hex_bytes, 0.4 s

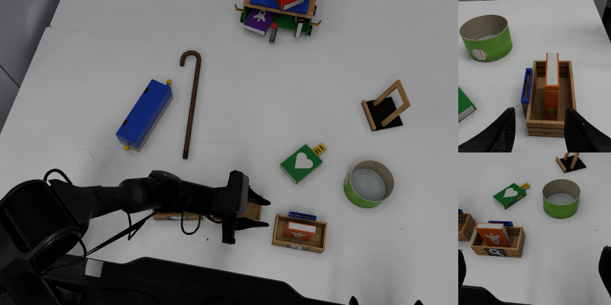R 252 704 24, -1 51 86, 100 9 -4, 99. L 69 834 211, 87 49 -6, -11 6 -99, 38. Camera 944, 0 92 38, 100 0 0

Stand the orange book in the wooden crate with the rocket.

80080080080080080000079A84D88A7768087E69ED
